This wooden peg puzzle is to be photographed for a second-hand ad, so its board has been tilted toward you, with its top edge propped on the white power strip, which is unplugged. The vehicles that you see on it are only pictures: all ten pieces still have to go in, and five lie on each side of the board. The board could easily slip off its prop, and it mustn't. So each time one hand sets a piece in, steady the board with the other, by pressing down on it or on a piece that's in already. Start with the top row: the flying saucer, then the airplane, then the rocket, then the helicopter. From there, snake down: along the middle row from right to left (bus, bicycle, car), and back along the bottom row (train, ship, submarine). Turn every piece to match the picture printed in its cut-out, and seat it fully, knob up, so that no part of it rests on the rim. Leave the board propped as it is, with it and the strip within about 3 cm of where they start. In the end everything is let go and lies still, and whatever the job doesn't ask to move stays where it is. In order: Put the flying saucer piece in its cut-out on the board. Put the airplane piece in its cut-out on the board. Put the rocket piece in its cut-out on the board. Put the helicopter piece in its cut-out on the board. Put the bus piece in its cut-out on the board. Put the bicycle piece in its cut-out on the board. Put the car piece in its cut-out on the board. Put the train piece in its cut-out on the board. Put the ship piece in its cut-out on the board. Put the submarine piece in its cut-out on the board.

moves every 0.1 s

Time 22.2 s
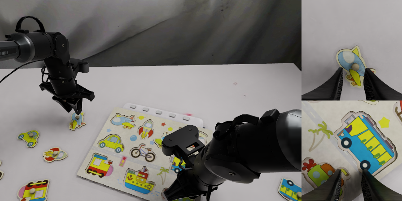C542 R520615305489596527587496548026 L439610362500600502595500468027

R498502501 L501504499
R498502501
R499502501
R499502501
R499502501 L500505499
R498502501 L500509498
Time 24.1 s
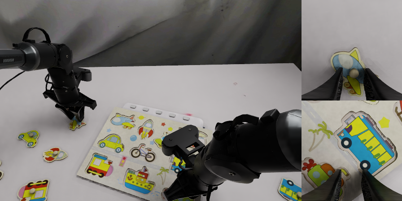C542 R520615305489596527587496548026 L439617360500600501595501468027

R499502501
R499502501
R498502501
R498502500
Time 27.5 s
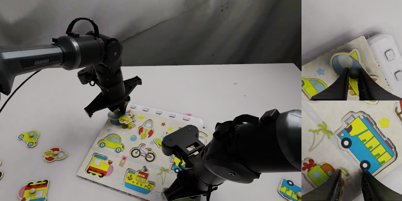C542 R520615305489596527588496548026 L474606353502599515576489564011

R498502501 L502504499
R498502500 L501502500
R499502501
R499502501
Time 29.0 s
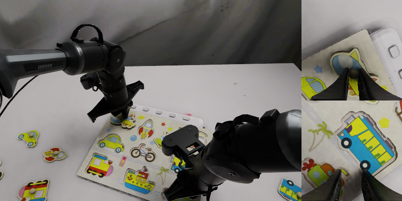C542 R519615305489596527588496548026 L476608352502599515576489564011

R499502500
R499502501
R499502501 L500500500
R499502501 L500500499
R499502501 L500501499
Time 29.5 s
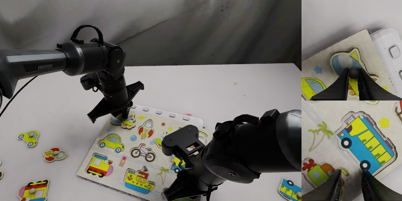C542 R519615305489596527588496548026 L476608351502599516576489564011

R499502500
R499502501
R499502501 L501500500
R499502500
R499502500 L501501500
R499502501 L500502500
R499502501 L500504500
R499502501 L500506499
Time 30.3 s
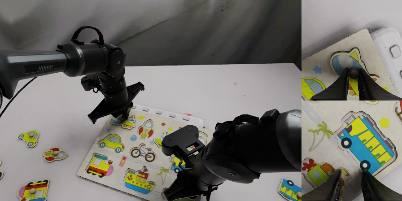C542 R519615305489596527588496548026 L476609351502599516576488564011

R498502501 L500505500
R499502500 L500504500
R499502501 L500503500
R499502501 L500502500
R499502501 L500502500
R499502500
R499502501
R499502501
R499502501 L500501500499500500516
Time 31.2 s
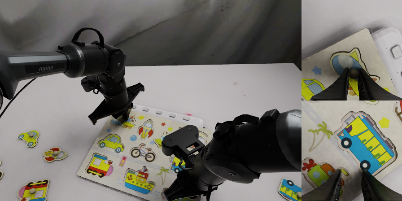C542 R519615305489596527588496548026 L476610351502599516576488564013

R499502500 L500501500499500500516
R499502500 L499495499499503501512
R499502500 L499488498499507501500
R499502501 L494480494498514502500
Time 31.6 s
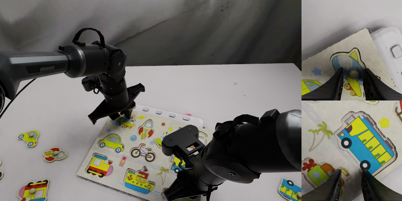C542 R519615305489596527588496548026 L476610351501599515578490561025

R499502501 L489473491497520502500
R499502501 L478474486497524502500
R499502500 L468477482497525501500
R499502500 L472486485498517500500
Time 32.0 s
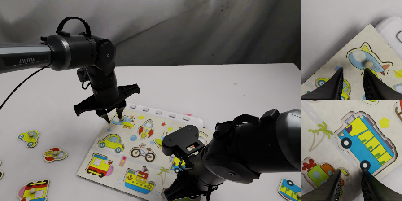C542 R519615305489596527588496548026 L469604347501599511592494539025

R499502501 L470493484498517500500
R499502501 L468497483498518500500
R499502501 L476496487499515499500
R499502501 L474496487499517498500
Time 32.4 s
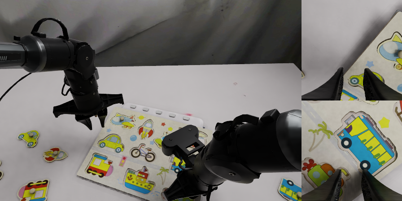C542 R519615305489596527588496548026 L460605342501600507598498522025

R499502501 L470497486499518498500
R499502500 L477496488500516498500
R499502500 L474497488500517498500
R499502501 L470498486500518498500
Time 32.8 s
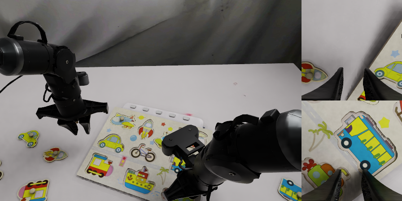C542 R519615305489596527588496548026 L450606337502600504600498503025

R499502501 L477497488500515498500
R499502501 L473498487499517498500
R499502500 L470499486500518498500
R499502500 L477498488500516498500
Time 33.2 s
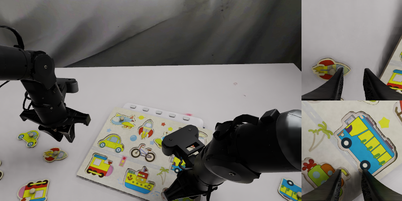C542 R519615305489596527588496548026 L441607332503600500599497483025

R499502501 L478502489500517497500
R499502501 L479505491500517497500
R499502501 L484504491500515497500
R499502500 L489507494500514498500
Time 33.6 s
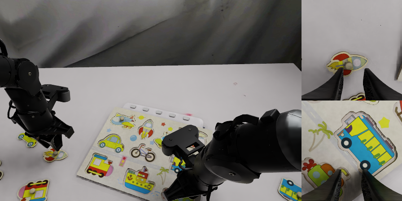C542 R519615305489596527588496548026 L434610329504600497594495465025

R499502500 L494508497501513498500
R499502500 L498507499501511497500
R499502501 L499509499500506498500
R499502501 L500510498
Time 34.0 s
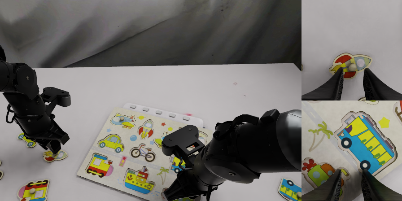C542 R519615305489596527588496548026 L433612329505600497589495454025

R499502501 L500510498
R499502501 L500510498
R499502500 L501509499
R499502500 L501509498
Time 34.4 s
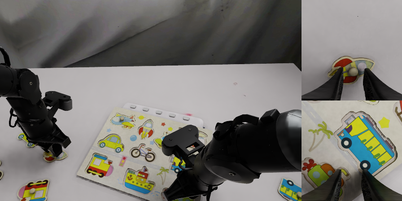C542 R519615305489596527588496548026 L433615328504600497589495454025

R499502501 L501507498
R499502501 L501504498
R499502501 L501502498
R499502500
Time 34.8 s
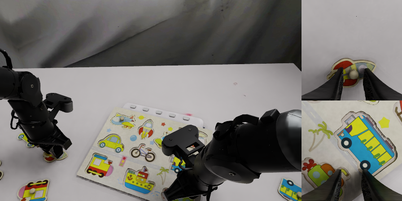C542 R519615305489596527587496548026 L433617328504600497589495454025

R499502500
R499502501
R499502501
R499502501
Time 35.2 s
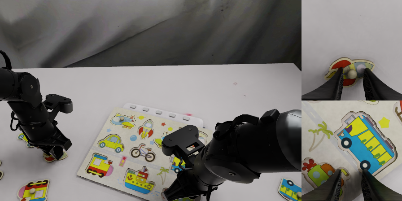C542 R519615305489596527587496548026 L433617328506600497589494455025

R499502500
R499502500
R499502500 L499499501501500500475
R499502501 L499499501501500500475
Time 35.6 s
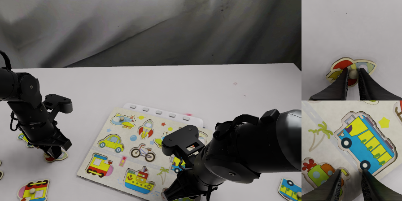C542 R519615305489596527587496548026 L433617328506600497589493455012

R499502501 L500499501501500500488
R499502501 L500499500500500500490
R499502500 L500499500500500500490
R499502501 L500499500500500500490
R499502501 L500494501501497500490
R499502501 L501489501501494500490
R499502500 L505480502501487499490
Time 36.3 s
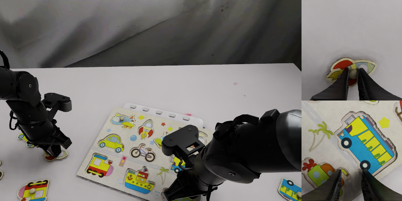C542 R519615305489596527587496548026 L433615328506600498591494458011

R499502500 L510474503501480499490
R499502501 L521472506501476499490
R499502501 L532472510502475499490
R499502501 L526481507501483499490
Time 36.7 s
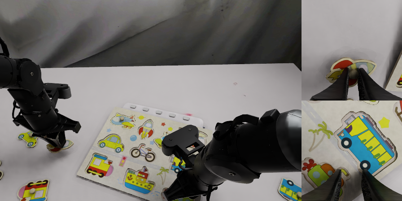C542 R519615305489596527587496548026 L439608331507600503598494482011

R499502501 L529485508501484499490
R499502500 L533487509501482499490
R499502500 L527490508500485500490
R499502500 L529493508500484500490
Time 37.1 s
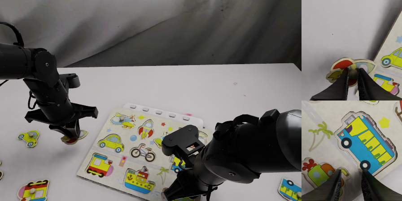C542 R519615305489596527587496548026 L449604334509599507600491499011

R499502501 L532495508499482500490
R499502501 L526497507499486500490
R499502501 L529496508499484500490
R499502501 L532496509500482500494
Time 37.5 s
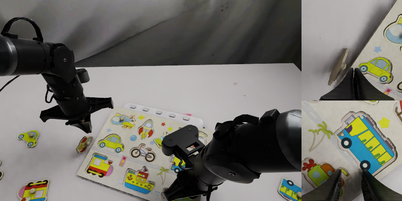C542 R519615305489596527587496548026 L458602337509599509598489517000

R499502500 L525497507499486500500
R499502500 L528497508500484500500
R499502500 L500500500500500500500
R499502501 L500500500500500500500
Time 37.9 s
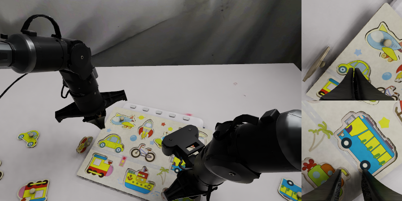C542 R519615305489596527587496548026 L464602339509599510595488528000

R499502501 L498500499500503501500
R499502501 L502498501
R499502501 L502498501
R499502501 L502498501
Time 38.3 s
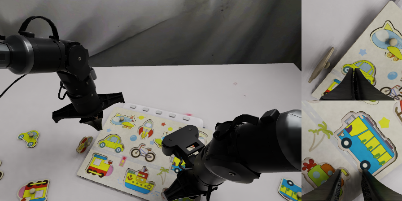C542 R519615305489596527587496548026 L463602338509599510596489527000

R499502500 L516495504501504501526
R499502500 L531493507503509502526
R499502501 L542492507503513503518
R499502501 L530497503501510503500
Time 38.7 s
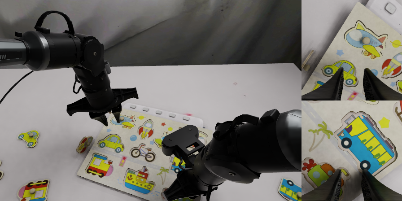C542 R519615305489596527587496548026 L474599341511599513597487518025

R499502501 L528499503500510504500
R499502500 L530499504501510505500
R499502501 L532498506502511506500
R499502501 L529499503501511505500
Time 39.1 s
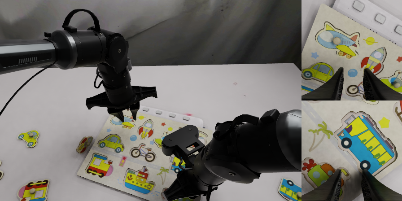C542 R519615305489596527587496548026 L484598343509599514599489508025

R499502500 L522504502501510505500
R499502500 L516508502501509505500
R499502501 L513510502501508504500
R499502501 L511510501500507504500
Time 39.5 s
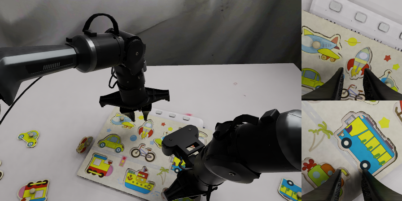C542 R519615305489596527587496548026 L490600344508599515600491500025

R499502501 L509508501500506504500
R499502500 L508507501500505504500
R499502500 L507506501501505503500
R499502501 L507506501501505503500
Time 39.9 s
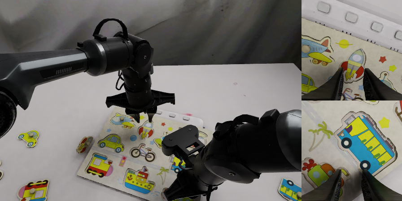C542 R519615305489596527587496548026 L493602344508599515600493495025

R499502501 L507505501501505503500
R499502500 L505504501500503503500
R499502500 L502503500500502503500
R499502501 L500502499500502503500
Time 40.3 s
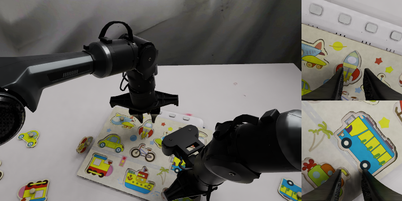C542 R519615305489596527587496548026 L495603345507599515600494493025

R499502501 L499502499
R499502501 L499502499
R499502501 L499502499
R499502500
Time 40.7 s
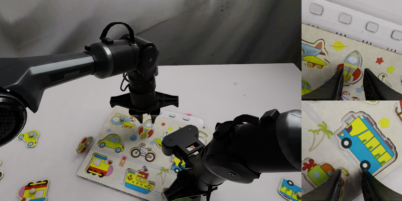C542 R519615305489596527587496548026 L495603345506599515600495492025

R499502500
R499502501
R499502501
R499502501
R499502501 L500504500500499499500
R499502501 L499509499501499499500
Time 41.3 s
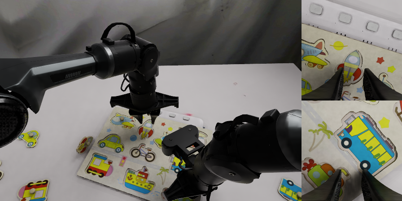C542 R519615305489596527587496548026 L495604344505599515600496492025

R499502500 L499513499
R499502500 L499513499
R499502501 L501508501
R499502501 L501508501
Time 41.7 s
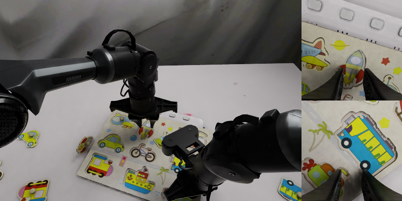C542 R519615305489596527587496548026 L494607344505599515600496491025

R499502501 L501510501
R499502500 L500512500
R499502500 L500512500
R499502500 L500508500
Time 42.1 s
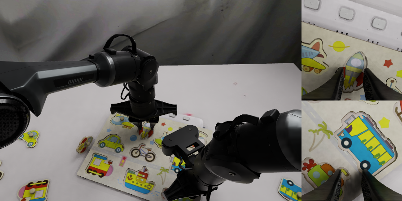C542 R519615305489596527587496548026 L494609344505599515600496491025

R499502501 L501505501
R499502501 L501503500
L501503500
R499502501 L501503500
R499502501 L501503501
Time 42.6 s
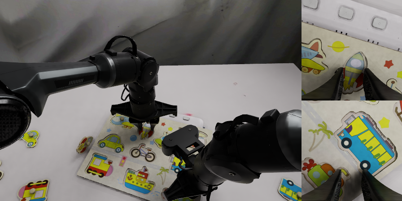C542 R519615305489596527587496548026 L494610344505599516600496491025

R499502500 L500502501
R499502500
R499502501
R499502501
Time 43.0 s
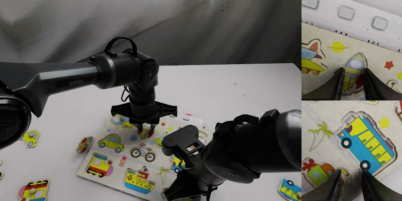C542 R519615305489596527587496548026 L494610344506599516600496492025

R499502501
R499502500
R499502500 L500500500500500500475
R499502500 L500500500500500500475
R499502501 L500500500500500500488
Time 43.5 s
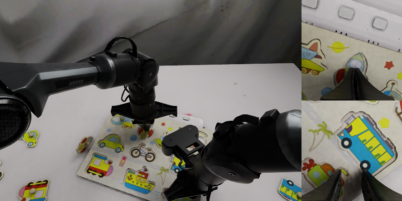C542 R519615306489596527587496548026 L494610344506599516600496492000

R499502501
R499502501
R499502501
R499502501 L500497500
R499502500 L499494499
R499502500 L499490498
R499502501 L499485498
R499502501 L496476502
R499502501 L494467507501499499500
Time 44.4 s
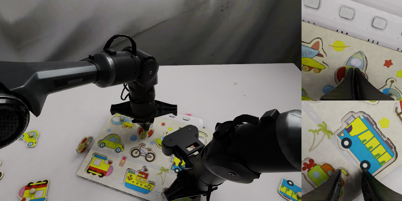C542 R519615306489596527587496548026 L494608344505599516600496492000

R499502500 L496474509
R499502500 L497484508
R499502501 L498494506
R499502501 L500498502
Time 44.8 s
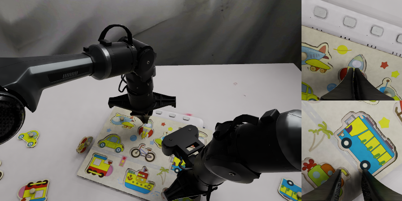C542 R519615306489596528587496548026 L493605346506598517600495493000

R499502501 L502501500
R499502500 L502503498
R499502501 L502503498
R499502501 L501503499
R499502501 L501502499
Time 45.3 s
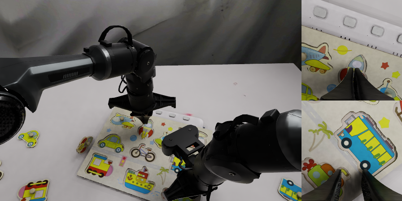C542 R519615306489596528587496548026 L493605346506598517600495493000

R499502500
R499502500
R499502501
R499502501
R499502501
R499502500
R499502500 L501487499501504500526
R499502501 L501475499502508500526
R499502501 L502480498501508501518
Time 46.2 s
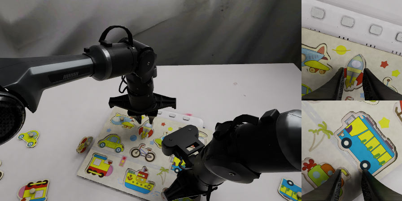C542 R519615306489596528587496548026 L494604346506598517599496489024

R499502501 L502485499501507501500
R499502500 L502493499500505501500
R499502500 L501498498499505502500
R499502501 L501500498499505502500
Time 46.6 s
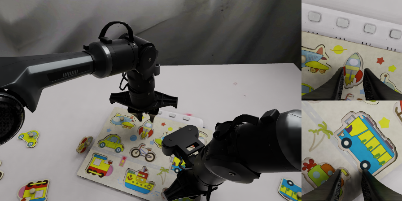C542 R519615306489596528587496548026 L494603346506598517598497483025

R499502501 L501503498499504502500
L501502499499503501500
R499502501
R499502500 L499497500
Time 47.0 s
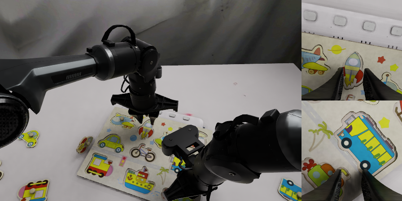C542 R519615306489596528587496548026 L495605345506599516598498480025

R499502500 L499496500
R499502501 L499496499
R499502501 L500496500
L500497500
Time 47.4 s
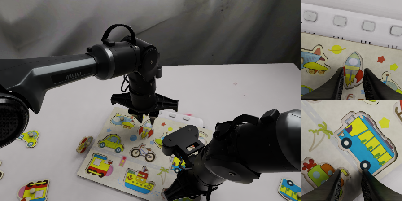C542 R519615306489596528587496548026 L495604345505599516598498480025

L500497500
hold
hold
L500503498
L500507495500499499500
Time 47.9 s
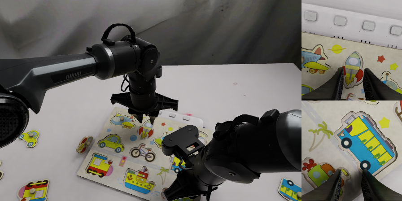C542 R519615306489596528587496548026 L494604345505599515598498479025

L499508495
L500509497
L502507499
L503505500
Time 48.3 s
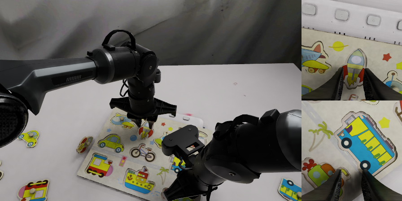C542 R519615306489596528587496548026 L493607344504599515598499479025

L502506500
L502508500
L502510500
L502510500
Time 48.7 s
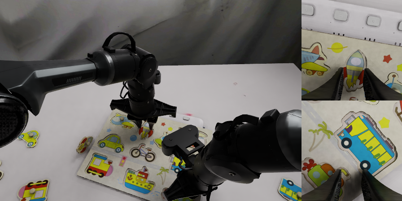C542 R519615306489596528587496548026 L494608344505599515598498479025

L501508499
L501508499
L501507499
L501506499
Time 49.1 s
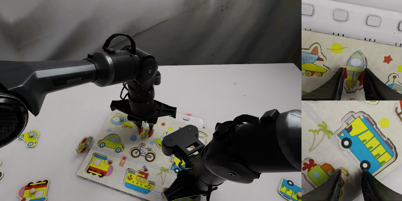C542 R519615306489596528587496548026 L494609344505599516598498479025

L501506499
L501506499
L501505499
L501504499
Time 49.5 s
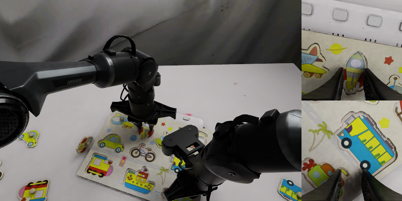C542 R519615306489596528587496548026 L494610344506599516598498480025

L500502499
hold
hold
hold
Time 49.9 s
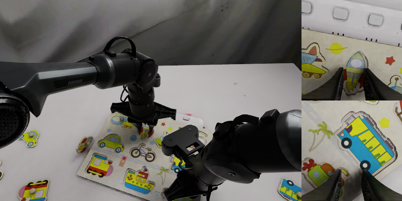C542 R519615306489596528587496548026 L494610344506599516598498480025

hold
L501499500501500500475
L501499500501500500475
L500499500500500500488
